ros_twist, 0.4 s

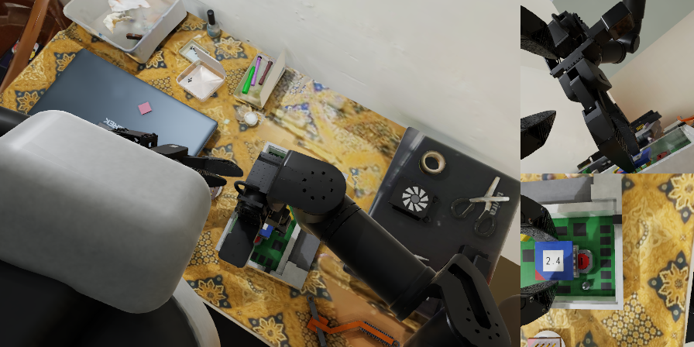R 287 -30 38, -1 0 -100, -21 98 0, 51. L 293 43 173, 30 -92 25, 61 -1 -79, 67. Camera 110 -155 977, 26 19 -95, 60 -80 0

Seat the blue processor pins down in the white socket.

right_twist: {linear: {x: -0.001, y: -0.001, z: -0.003}, angular: {x: 0.00, y: 0.01, z: 0.00}}
right_gripper: {position: 0.038}
left_twist: {linear: {x: 0.000, y: 0.000, z: 0.000}, angular: {x: 0.00, y: 0.00, z: 0.00}}
left_gripper: {position: 0.068}
